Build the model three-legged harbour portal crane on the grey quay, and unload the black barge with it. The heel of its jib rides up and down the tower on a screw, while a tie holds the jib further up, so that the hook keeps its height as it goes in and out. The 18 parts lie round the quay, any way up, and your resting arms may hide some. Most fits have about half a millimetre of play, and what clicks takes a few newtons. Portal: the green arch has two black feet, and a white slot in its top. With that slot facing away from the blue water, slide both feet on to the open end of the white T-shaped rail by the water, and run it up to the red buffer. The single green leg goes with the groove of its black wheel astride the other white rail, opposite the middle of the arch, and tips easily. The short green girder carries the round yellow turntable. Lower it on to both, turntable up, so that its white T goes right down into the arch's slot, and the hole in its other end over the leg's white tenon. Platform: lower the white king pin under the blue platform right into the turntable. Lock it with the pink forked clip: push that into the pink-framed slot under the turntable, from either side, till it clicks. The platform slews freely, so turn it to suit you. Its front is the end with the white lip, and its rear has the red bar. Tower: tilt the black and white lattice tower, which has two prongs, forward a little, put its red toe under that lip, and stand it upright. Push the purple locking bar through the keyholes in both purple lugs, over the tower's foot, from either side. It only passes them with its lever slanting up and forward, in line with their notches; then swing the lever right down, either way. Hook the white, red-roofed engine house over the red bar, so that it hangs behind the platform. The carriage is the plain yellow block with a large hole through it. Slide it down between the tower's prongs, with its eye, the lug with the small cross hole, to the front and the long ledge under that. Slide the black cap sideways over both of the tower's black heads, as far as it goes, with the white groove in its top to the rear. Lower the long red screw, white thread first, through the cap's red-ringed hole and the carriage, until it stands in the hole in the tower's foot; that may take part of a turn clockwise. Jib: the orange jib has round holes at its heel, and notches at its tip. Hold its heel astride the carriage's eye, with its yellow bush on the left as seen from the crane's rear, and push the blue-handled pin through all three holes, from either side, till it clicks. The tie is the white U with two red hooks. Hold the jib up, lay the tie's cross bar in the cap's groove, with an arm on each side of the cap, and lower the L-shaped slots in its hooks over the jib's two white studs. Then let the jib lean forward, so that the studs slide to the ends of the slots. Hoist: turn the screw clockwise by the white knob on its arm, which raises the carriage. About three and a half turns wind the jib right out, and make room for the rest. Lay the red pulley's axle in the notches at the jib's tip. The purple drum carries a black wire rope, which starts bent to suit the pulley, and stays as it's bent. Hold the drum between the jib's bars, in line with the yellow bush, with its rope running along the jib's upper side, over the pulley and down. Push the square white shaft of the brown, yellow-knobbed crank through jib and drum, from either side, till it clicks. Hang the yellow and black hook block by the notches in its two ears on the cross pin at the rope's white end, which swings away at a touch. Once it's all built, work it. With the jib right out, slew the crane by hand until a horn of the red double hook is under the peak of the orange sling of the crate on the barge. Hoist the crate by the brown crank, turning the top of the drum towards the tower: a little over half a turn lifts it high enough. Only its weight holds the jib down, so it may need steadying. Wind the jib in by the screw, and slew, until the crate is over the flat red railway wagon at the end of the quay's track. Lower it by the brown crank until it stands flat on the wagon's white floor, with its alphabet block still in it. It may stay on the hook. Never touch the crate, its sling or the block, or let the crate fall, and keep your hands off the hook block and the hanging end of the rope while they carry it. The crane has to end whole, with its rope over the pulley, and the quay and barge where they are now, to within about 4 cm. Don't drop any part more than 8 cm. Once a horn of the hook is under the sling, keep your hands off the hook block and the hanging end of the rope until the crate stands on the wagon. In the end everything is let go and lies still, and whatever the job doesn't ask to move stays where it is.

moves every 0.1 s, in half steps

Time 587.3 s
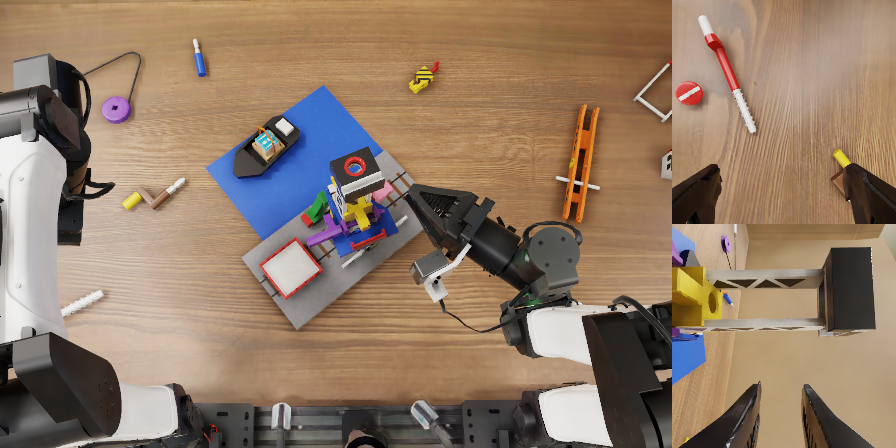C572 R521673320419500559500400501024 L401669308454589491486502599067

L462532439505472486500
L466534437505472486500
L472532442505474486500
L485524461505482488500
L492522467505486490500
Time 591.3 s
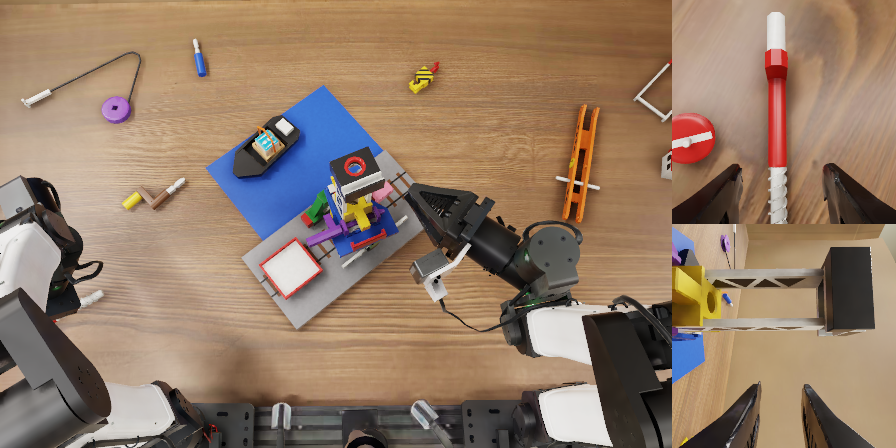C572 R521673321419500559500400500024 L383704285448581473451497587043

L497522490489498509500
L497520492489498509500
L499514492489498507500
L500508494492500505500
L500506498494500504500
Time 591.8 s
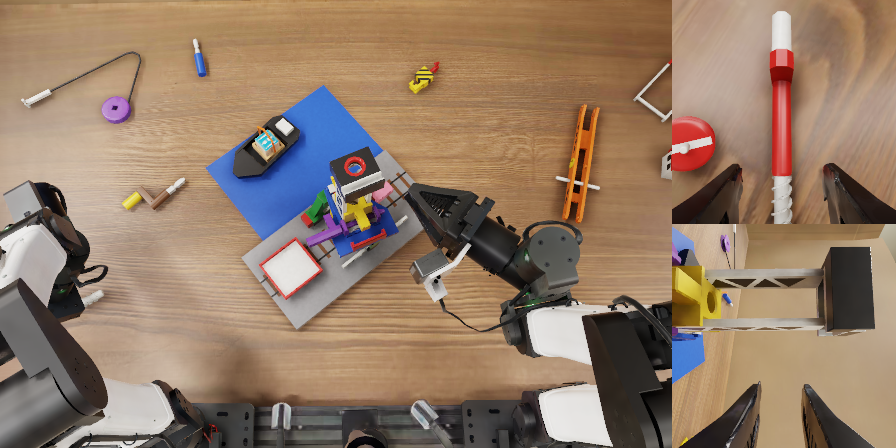C572 R521673321419500559500400500024 L383707283446579471450498587043

L500506498494500504500
L500504500494500504500
hold
hold
hold
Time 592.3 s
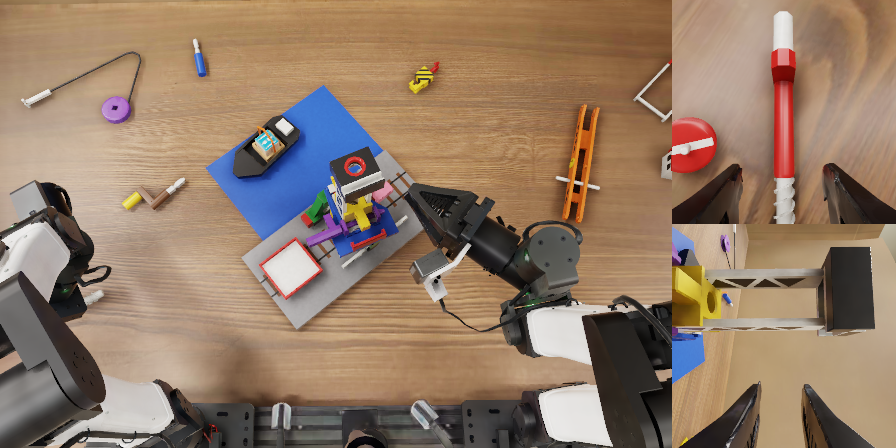C572 R521673321419500559500400500024 L383707283445578469450499587043

hold
hold
hold
L490510495498498498500
L481520491496496498500
L480520493
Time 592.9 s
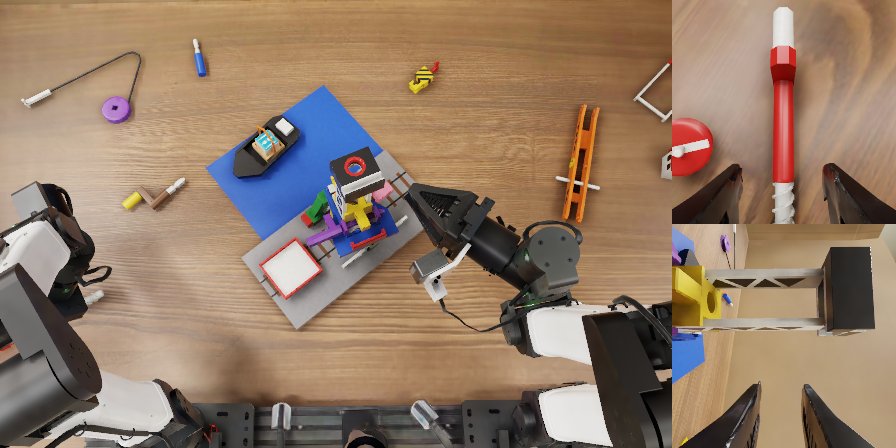C572 R521673321419500559500400500024 L382709283446577468449501586043

L483516491
L483514491
L483514489
L487516483494500496500
L491518481494500496500
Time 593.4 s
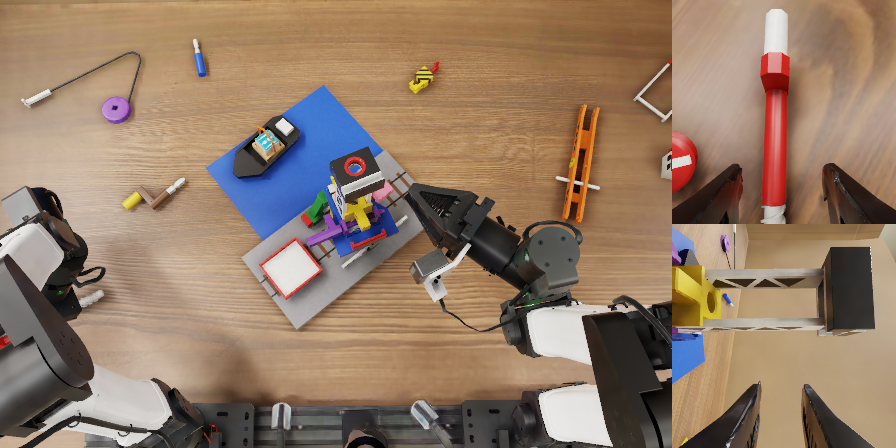C572 R521673321419500559500400500024 L379712283446577468448500586043

L491518481
L491518481
L493520481496502496500
L495516484494502496500
L499510486494502496500
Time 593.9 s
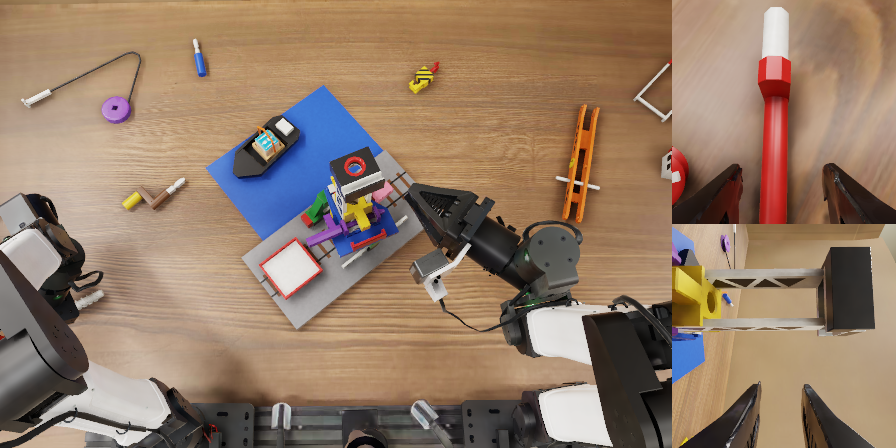C572 R521673321419500559500400500024 L377714282446577467448500586043

L501508488
L501506488
L501506490
L501504490
L501504492
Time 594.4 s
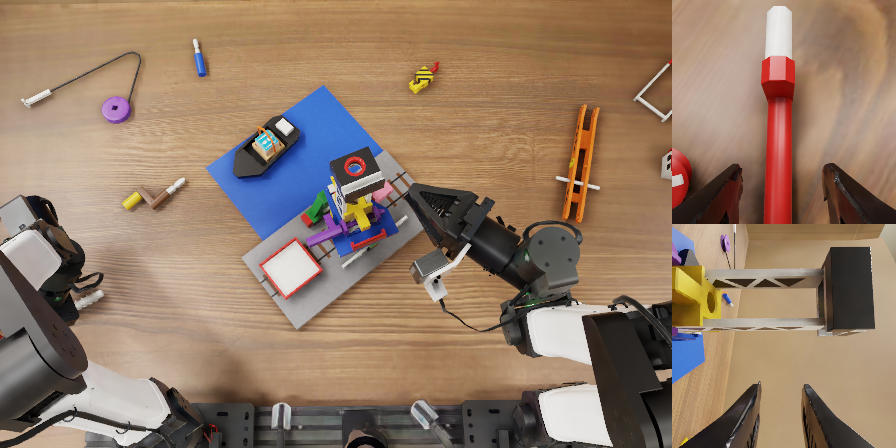C572 R521673321419500559500400500024 L377715281446577467449501586043

L500504494
hold
hold
hold
hold
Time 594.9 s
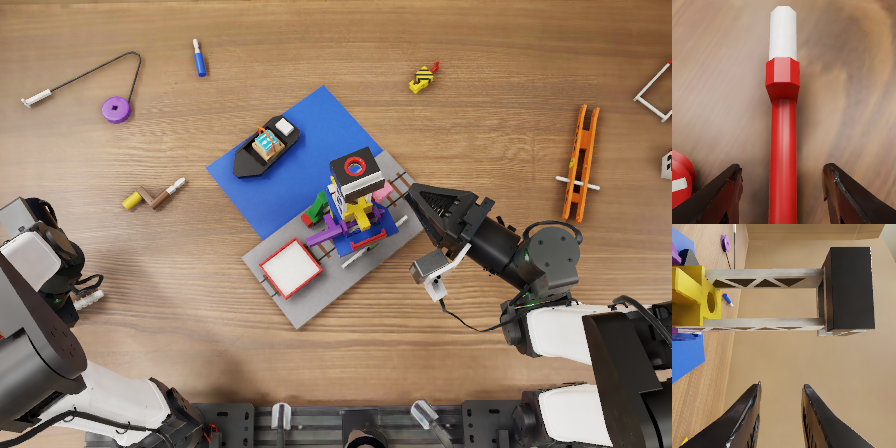C572 R521673321419500559500400500024 L377715280446577466449502586043

L500500500502500500460
L500500500502500500460
L500500500500500500483
L506504498
L506504498
L504504500
L506486498
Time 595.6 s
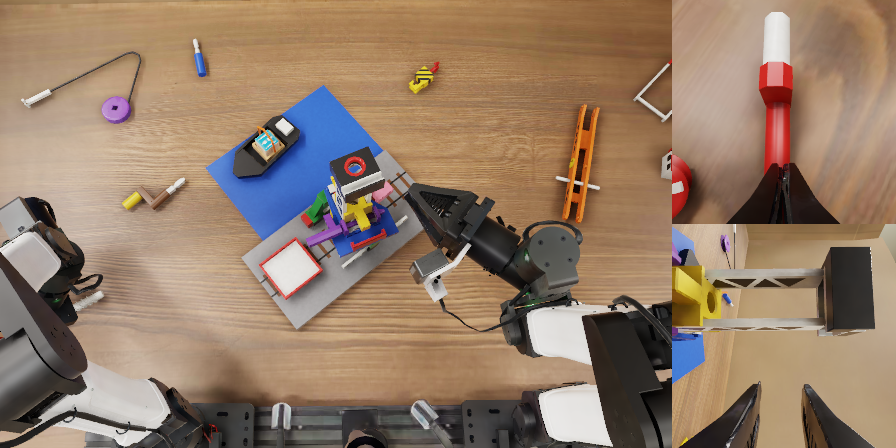C572 R521673321419500559500400500024 L376715280445576466449501586000

L506468498
L504452500502500496500
L493438514508500503500
L480442525511500509500
L476452528513500513500
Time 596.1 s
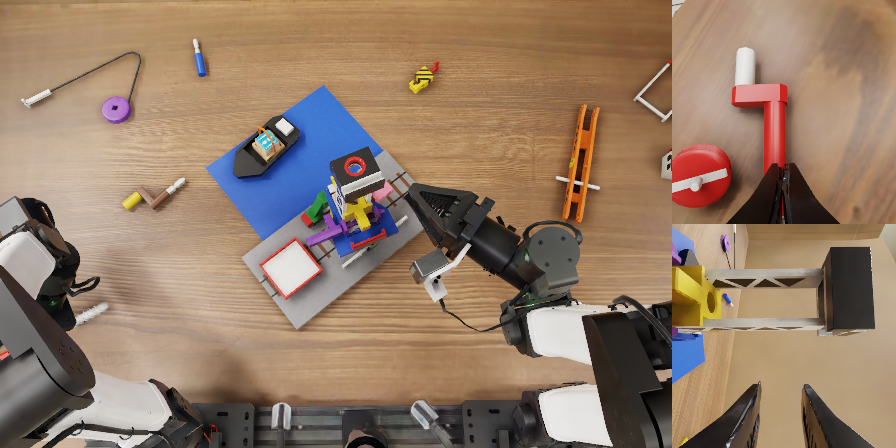C572 R521673321419500559500400500024 L380710278450578464449507586000

L478466523509500511500
L481468519507500509500
L481468519507500511500
L480468521509500511500
L483472517507500511500
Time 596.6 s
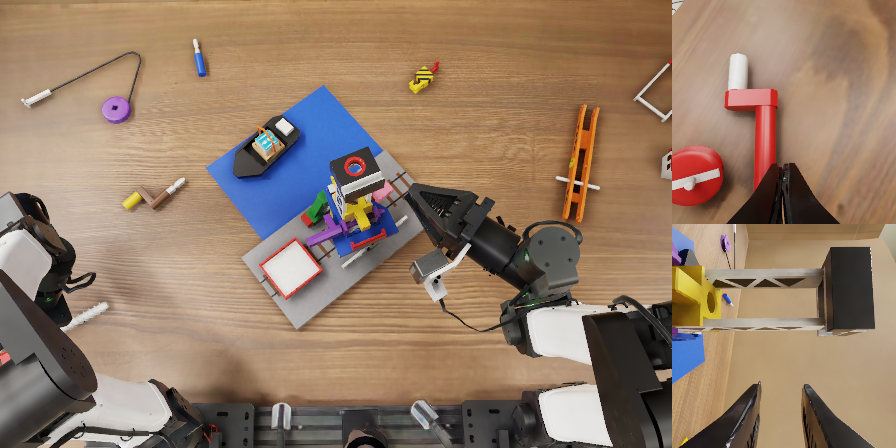C572 R521673321419500559500400500024 L378708279448579466449504586000

L489482509504500506500
L494490504
L496496500
hold
hold
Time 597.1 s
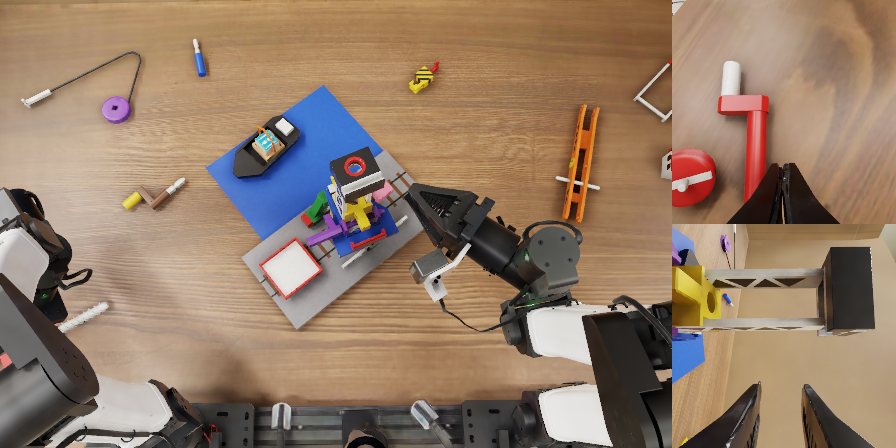C572 R521673321419500559500400500024 L377707280447578467449502586000

hold
L500500500500500500540
L500500500500500500540
L500500500500500500522
hold
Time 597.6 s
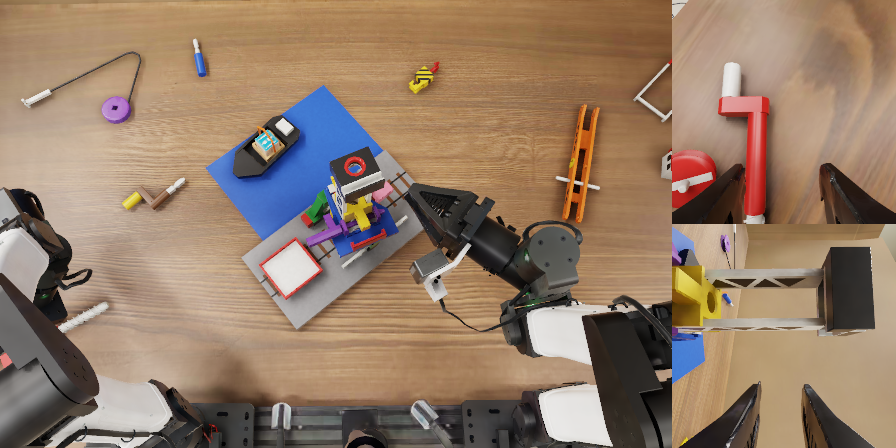C572 R521673321419500559500400500024 L377706280447578466449502586040

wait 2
L513496509
L525494516
L527494522
L521496520
L517496515506498504500
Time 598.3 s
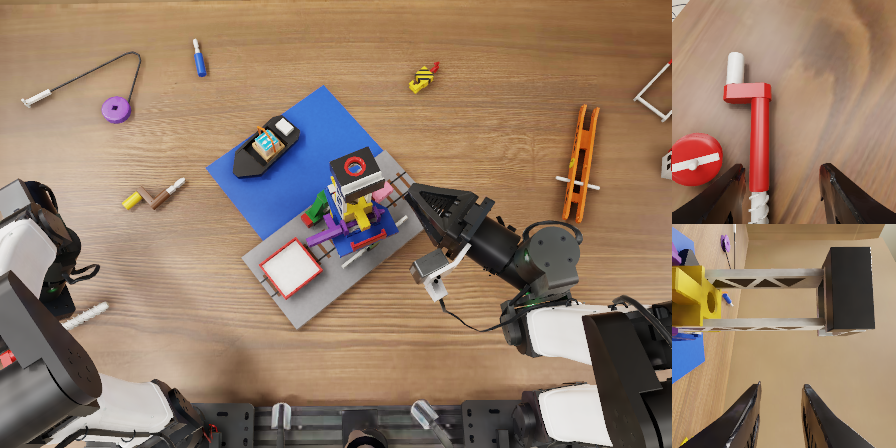C572 R521673321419500559500400500024 L381705282447578466450504586040

L517498513
L519496513
L517496513
L515496513
L517496513
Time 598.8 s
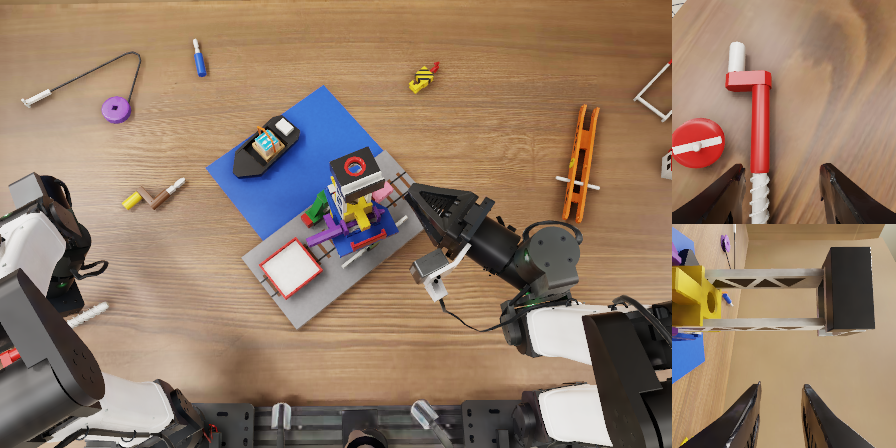C572 R521673321419500559500400500024 L384704284447577466450503587040

L513498509
L507498509
L504500504
L504500504
L504500504
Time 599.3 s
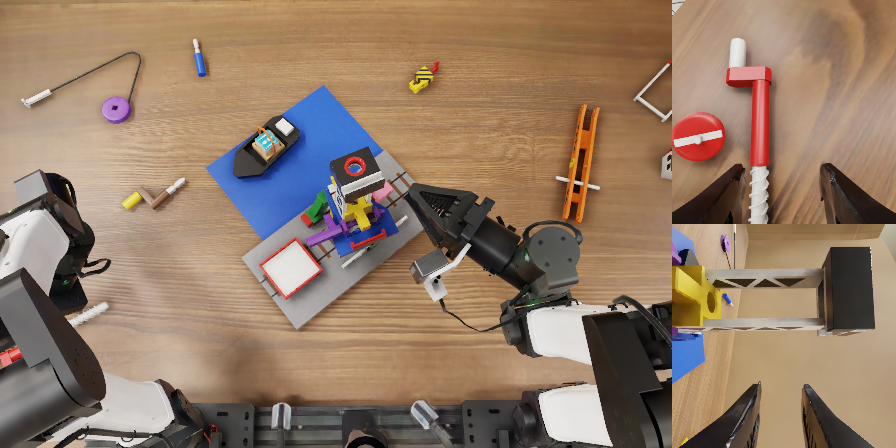C572 R521673321419500559500400500024 L384704284446577466449502586040

L504500504
L504500502
L502502502
hold
hold
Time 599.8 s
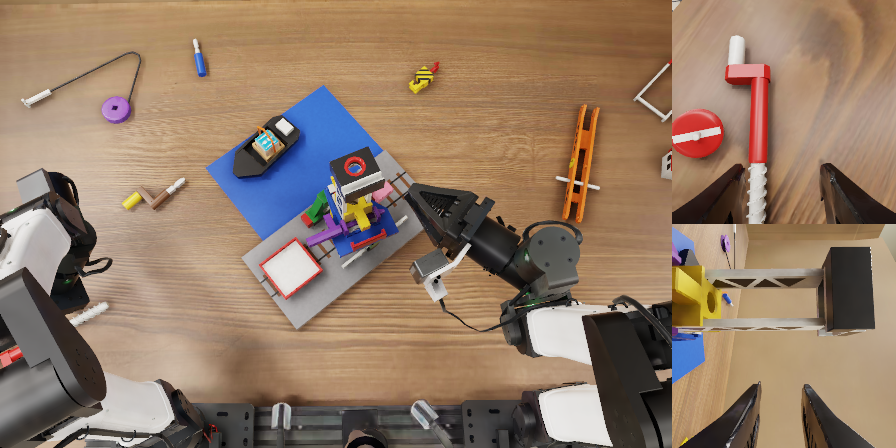C572 R521673321419500559500400500024 L385704285446577467449501586040

hold
L500472504503500488511
L497444508510498477511
L497420516520500469516
L501414516526502466511
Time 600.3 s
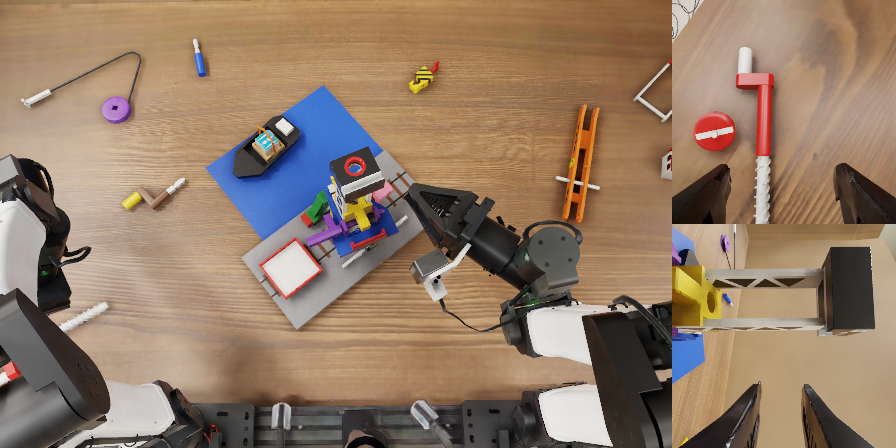C572 R521673321419500559500400500024 L384693285454583468447503585058

L515414509527506462507
L524416506527508460500
L522448508522508471500
L513482513517508481500
L511506509507506486500
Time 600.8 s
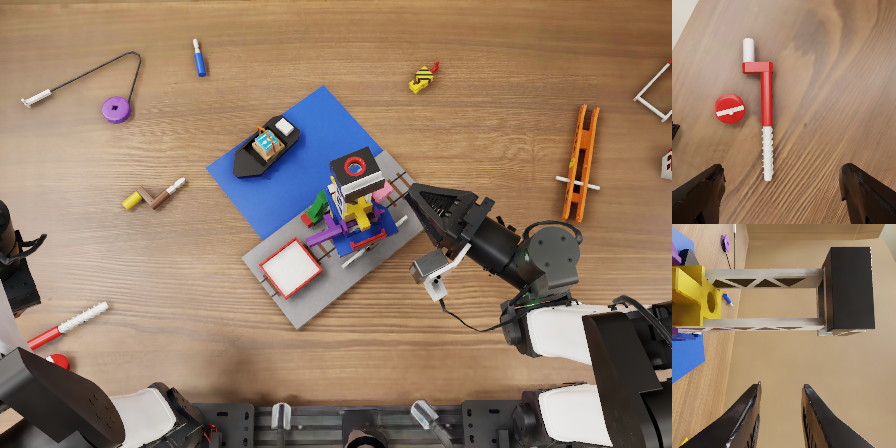C572 R521673321419500559500400500024 L386679286466592480450500586063

L508510505503504488500
L506508502503502490500
L504506500503502492500
L502506500500502494500
L502504500
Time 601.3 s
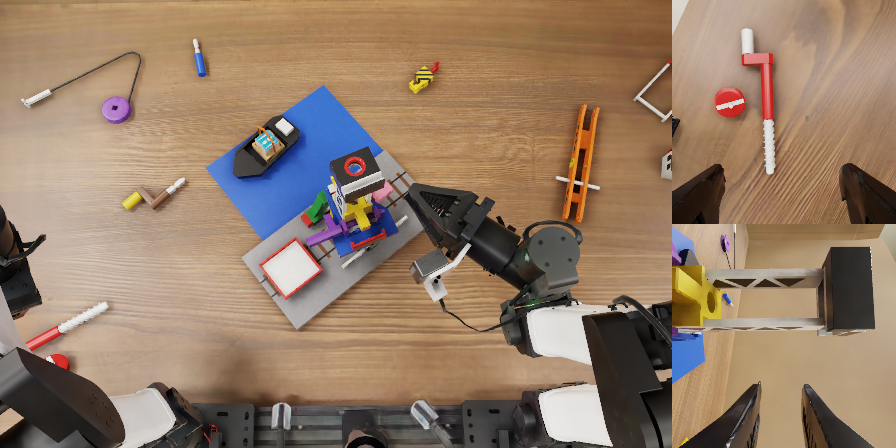C572 R521673321419500559500400500024 L387680286469593482451501587063

hold
hold
hold
hold
L487520491497498484500
L473536482494498468500
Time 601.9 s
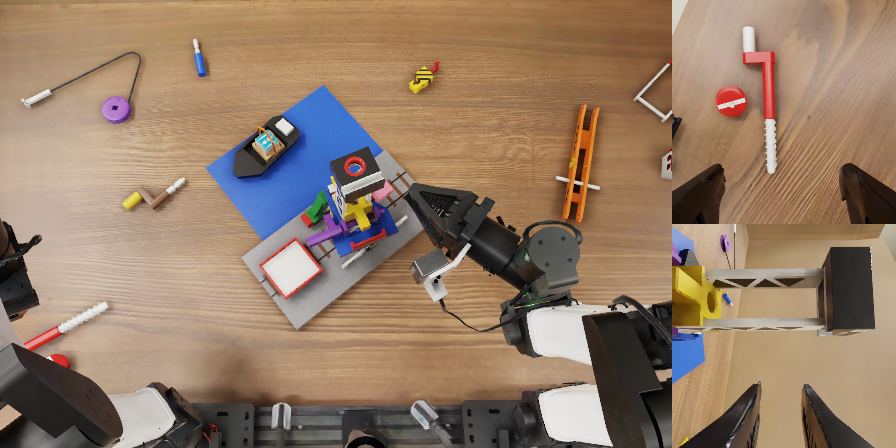C572 R521673321419500559500400500024 L386681285474595480449504586063

L467552478497500456500
L471556480502506450500
L475554480510508449500
L475552480516508449500
L475552478523506452500
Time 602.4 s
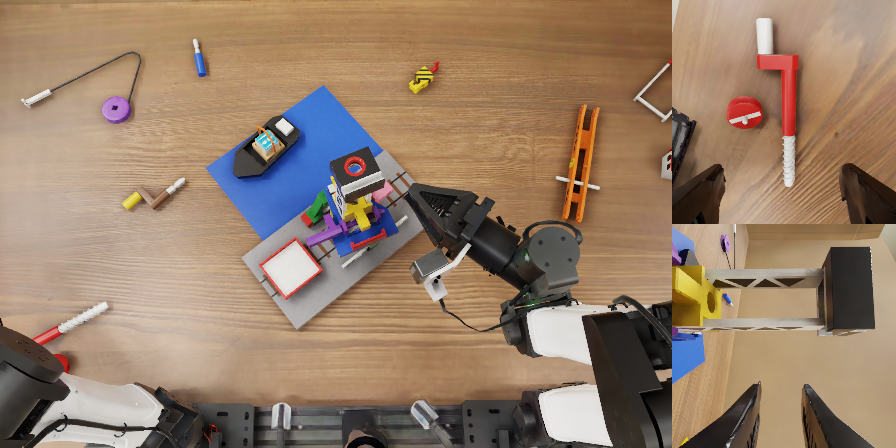C572 R521673321419500559500400500024 L377692277507598481450520584063

L475552480527504454500
L475552478533502456500
L475550478537502458500
L479546479541500465500
L483538485538500473500
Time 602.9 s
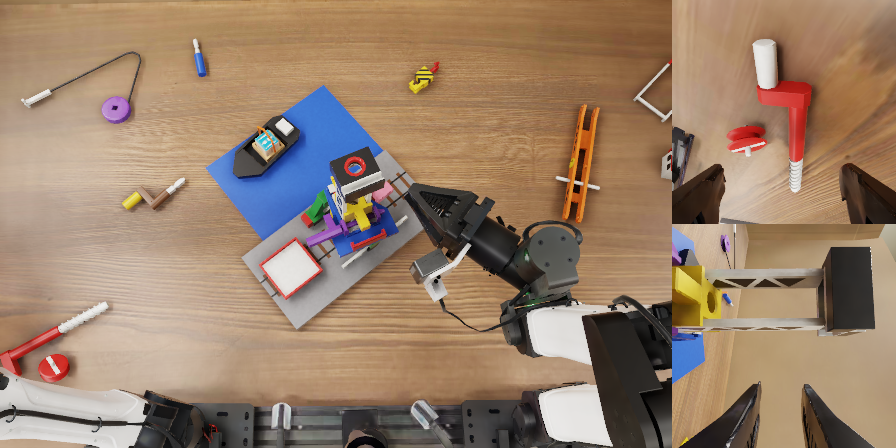C572 R521673321419500559500400500024 L370702269534594500451517585063

L487530491536500478500
L494520502525502486500
L496516502523500490500
L496514500521500491500
L494516498519498491500
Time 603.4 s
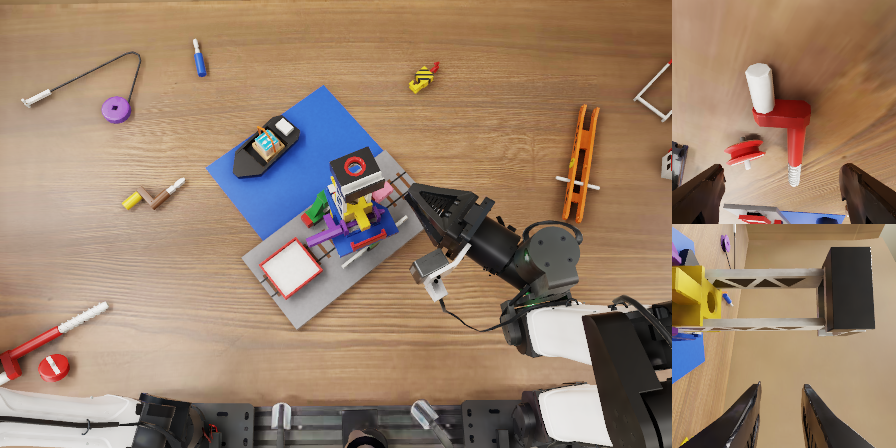C572 R521673321419500559500400500024 L368706266541590514451509586063

L496516496517498491500
L498516498515498493500
L498514498515496493500
L498514498515496493500
L498512500513498493500
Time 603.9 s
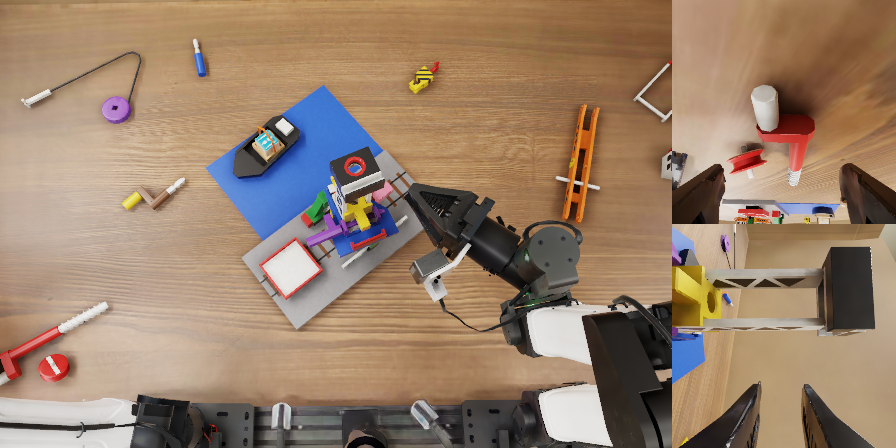C572 R521673321419500559500400500024 L366708263543587522449504586063

L502510504508498495500
L501506508506500496500
L503504508
L503506508
L506506506
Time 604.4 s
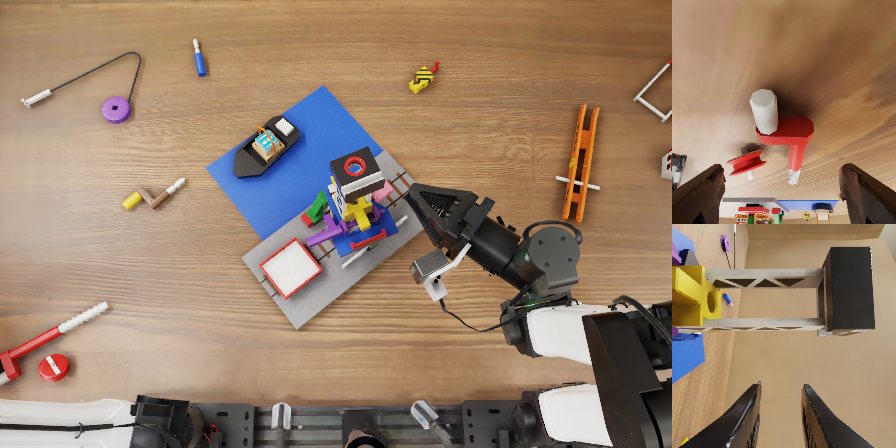C572 R521673321419500559500400500024 L366709263544587524449502586063

L506506506
L506506506
L504504504
L504502502
L504502502
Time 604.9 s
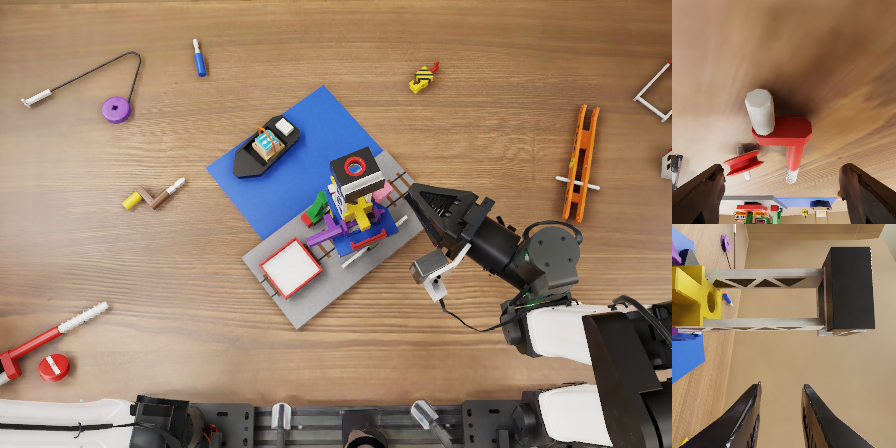C572 R521673321419500559500400500024 L366709264545586525448502585063

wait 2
L510518503
L518530505502498500500
L522536506
L522528508
L516522507
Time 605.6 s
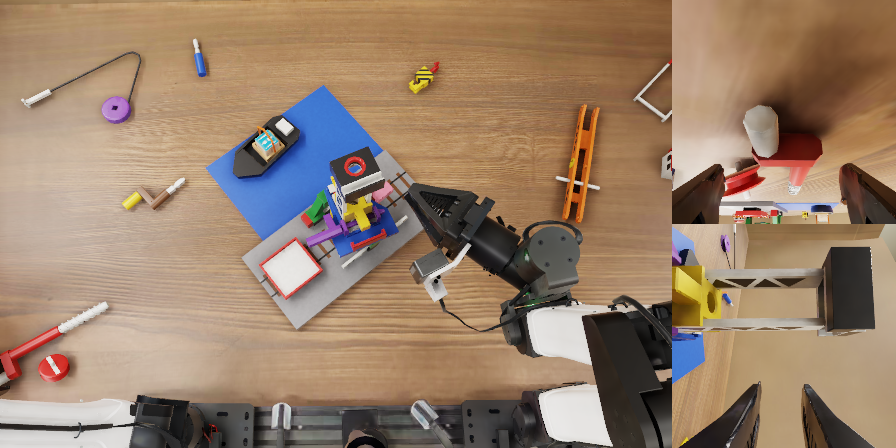C572 R521673321419500559500400500024 L369715264545585527448501585063

L513518509
L511512509
L511512509
L511514509
L511514509
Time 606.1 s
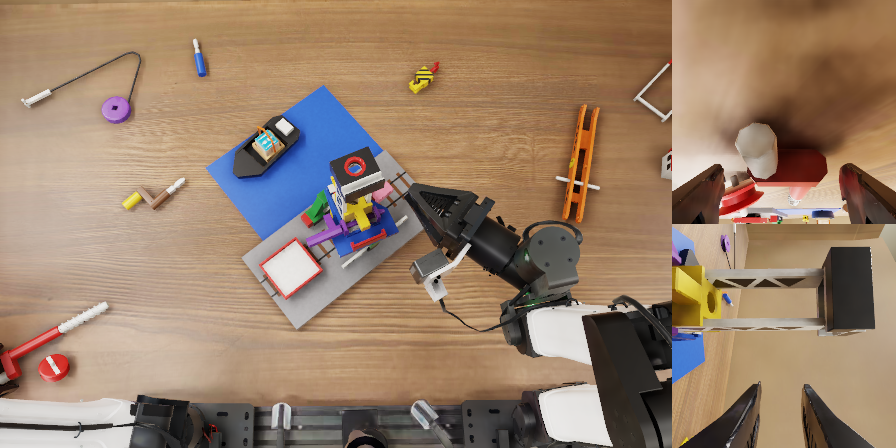C572 R521673321419500559500400500024 L370718265545585527448501585063

L511514509
L510510507
L508506507
L506504504
L504504504
L506502504
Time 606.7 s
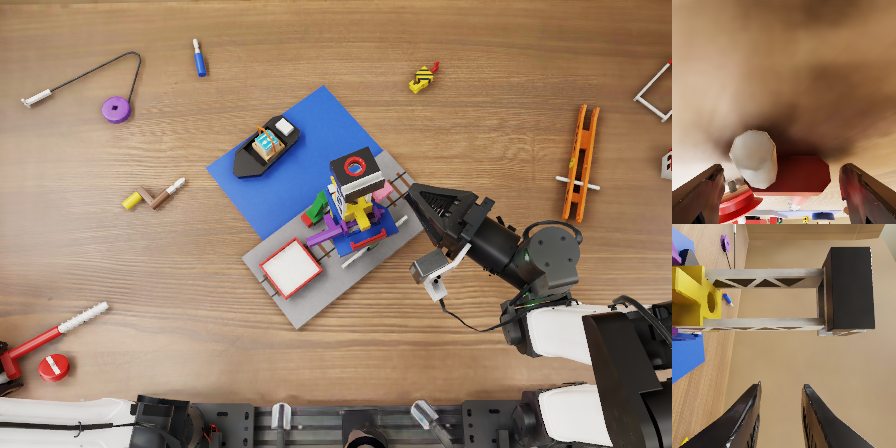C572 R521673321419500559500400500024 L371719265545585527448501585063

L506504504
L504502504
hold
hold
hold
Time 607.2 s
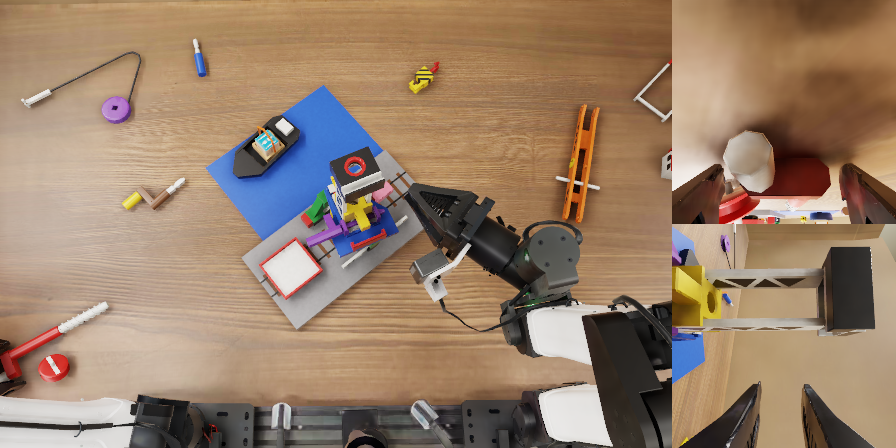C572 R521673321419500559500400500024 L371719266545585527447501585063

hold
L502498498498502500460
L502498498498502500460
L498498496498502502460
L498498494498500502460
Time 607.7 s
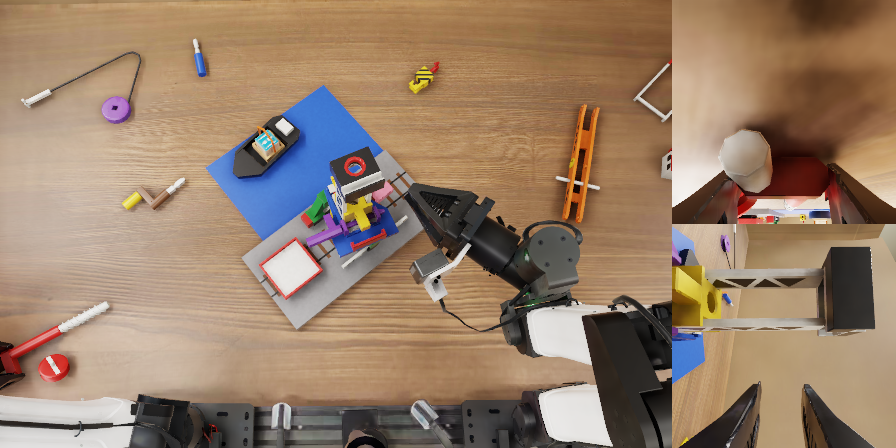C572 R521673321419500559500400500024 L372719267545585528447500585044

L498498494498500502460
L498480494
L498464494
L496448496
L490434501
L482446505505498508490
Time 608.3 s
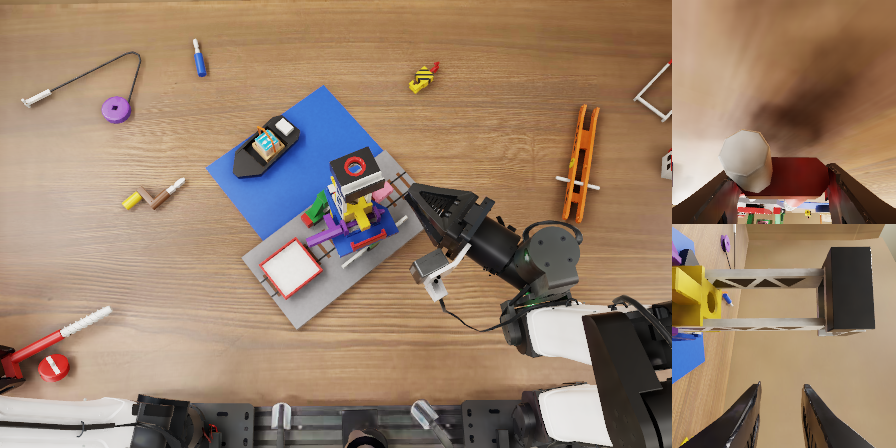C572 R521673321419500559500400500024 L374715265548584524448505585044

L475460508507498511490
L477472508507498509490
L479476509506498506490
L479476509506498506490
L479476509506498506490
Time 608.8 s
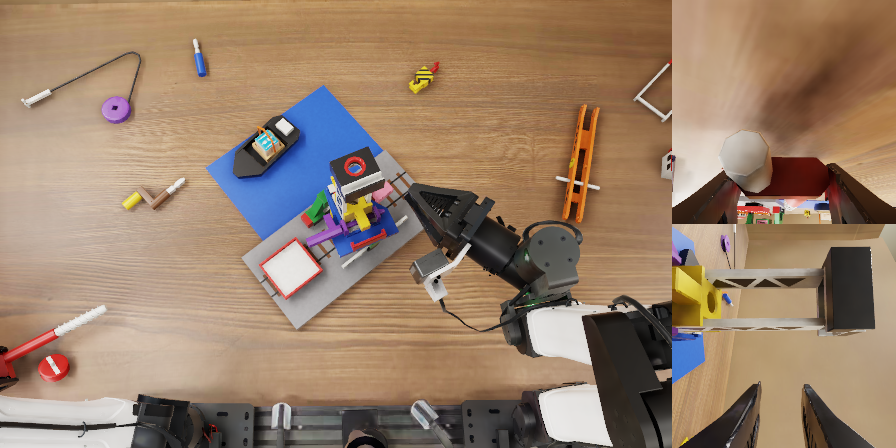C572 R521673321419500559500400500024 L373713265547585524448504585044

L483482507506498506490
L491486507506498504490
L496490506506498502490
L498494504
L498496504
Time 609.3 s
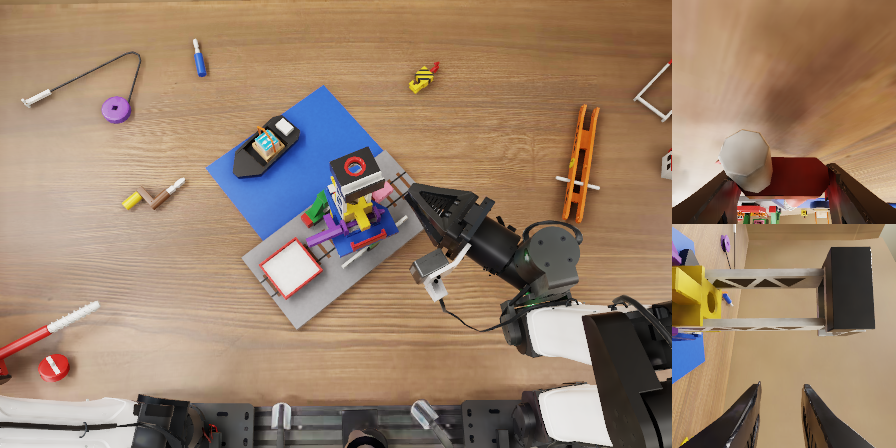C572 R521673321419500559500400500024 L371711266545585526447502585044

hold
hold
hold
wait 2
R502488506490492499500 L494488526501514510490
R501474510482484499500 L488478551501528520490
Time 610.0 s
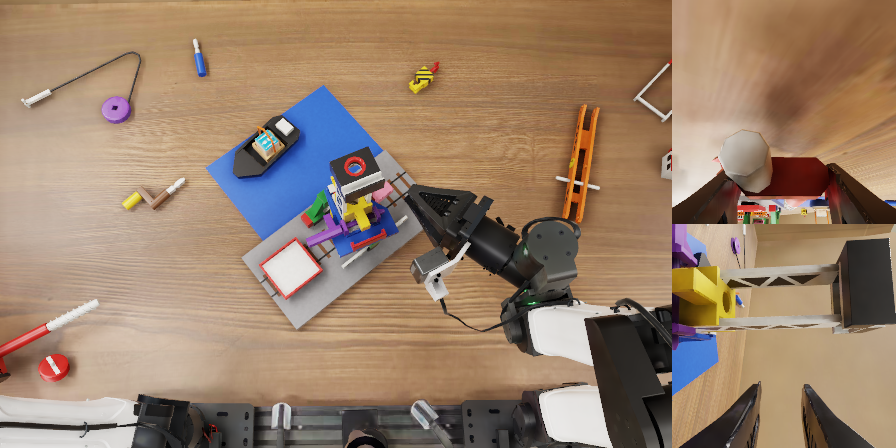C572 R521675322419506558499400509024 L371710268544586526449500586044

R501456508496486502500 L489480547501524518490
R498434498500480504500 L488478553503528520490
R501442490488478503500 L488478557502530522490
R503438490494480506500 L487482545503524520490
R504424478497478508500 L490476555502528522490
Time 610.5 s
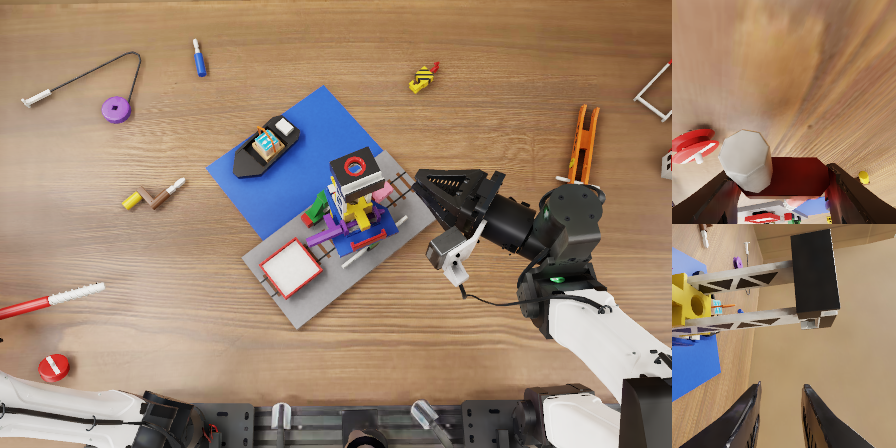C572 R523667323414511549499402519024 L370704280538590522467491594044

R506428468487478507500 L492474560504530524490
R504430470494480506500 L492478552502526522490
R499440480506484504500 L496474558504528522490
R497468488504490502500 L498472560504528524490
R499484492502494502500 L498476556504526522490
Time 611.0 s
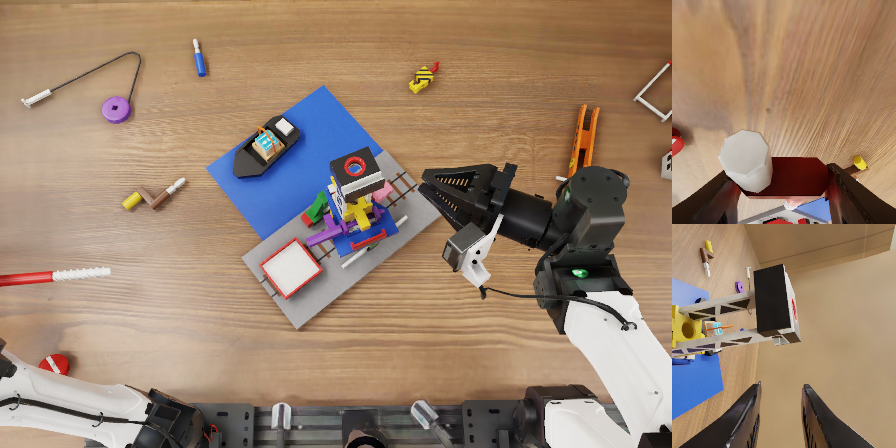C572 R523660319410512542499403526024 L371698293530593520487484598044

R498482496506496502500 L504470558506528525490
R500480498506496502500 L504466560506528525490
R500482498 L504468556506526523490
R500486498 L508466561508526523490
R500490498 L512466563508528525490
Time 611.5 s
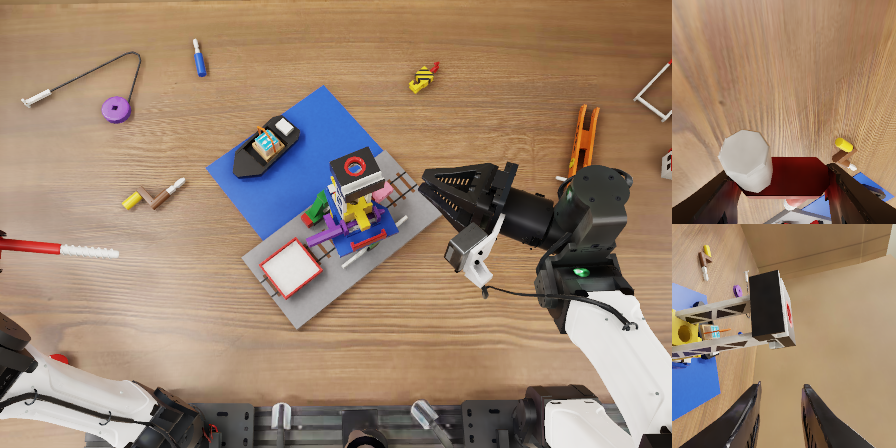C572 R523658319409510540500403525024 L375691305523595521507477597044

R500492500 L512466559508526523490
R500496502 L518462561508526523490
R500496502 L520460560510526525490
L520462558510526523490
L524458558512526523490
